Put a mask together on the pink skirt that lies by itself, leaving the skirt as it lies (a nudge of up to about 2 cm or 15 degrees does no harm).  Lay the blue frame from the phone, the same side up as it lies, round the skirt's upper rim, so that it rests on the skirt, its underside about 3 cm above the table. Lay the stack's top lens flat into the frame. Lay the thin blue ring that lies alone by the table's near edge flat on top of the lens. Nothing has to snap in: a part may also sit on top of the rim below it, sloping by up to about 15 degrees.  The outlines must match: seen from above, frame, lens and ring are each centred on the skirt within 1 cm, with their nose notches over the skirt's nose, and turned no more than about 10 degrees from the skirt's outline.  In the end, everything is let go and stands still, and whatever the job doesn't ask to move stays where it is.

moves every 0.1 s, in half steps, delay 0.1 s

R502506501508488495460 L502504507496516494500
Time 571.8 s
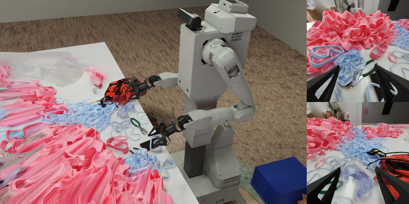C535 R447794694412534467465502594090e598786744 L492798579413537467465502594089e640785638

R504510500517476489460 L505510515492530488500
R502510507523470485460 L508512512487538482500
R496504509524470488460 L510512508486538482500
R499502504523468490476 L509512510485538484500
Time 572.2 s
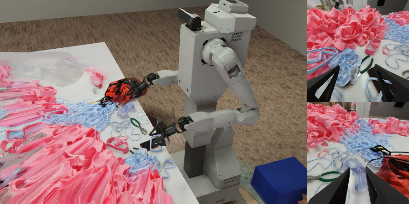C535 R449798695422547458452497587033e592786755 L492800582411543484485507599089e644784626

R500506504521468489491 L508512512485536484500
R500508506522468487500 L506514511485536484500
R499508504522468487500 L506512513487538484500
R498508506524468488500 L505512508487538484500
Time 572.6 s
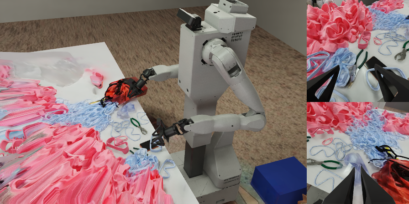C535 R449800696437560450433491574015e579783772 L494802586414551503512514598089e647780606

R501510503524468488500 L505512508485538484500
R500512504525468486500e397454591 L505514508485538484500
R500512506525466486500e389446588 L505512508487538484500
R501512509525466486500e384438584 L506512507486538486500
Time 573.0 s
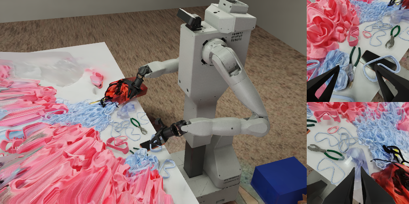C535 R451802696454572448419490558015e563777786 L495805590424561522540518590089e645774586

R499512513527464485500e378430580 L504510506486538486500
R499512513530462484500e370424572 L504510506486538486500
R497512514530462484500e367418563 L501510503484538485500
R494510517530460484500e364414553 L500510500483536487500
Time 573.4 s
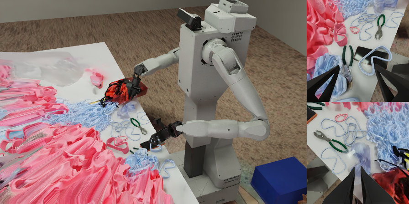C535 R452805696472582451408492539015e545768798 L497808594439570536564518575089e639768569

R493510519530462484500e366412543 L500508500485536488500
R488508519531462486500e372416528 L500508500487538489500
R488508519531462486500e378424516 L498510499487538489500
R487508517523472491500e414446508 L496510494485536488500
